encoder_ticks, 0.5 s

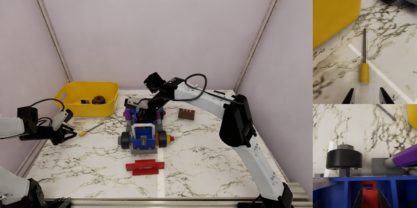R joints 48 137 130 -52 -28 -38, 336 76 130, -3 65 -76, 100 5 1, 16. L joints 20 85 36 -15 44 54, 313 398 59, 55 -52 -65, -69 -72 -1, 32. Camera -161 -1 647, 76 0 -65, 0 -100 1
2590,3610,3532,1453,1730,1615,16,2277,3017,2461,1880,2548,2667,32

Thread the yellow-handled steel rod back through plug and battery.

2591,3609,3504,1482,1733,1615,0,2300,3062,2434,1935,2585,2690,34
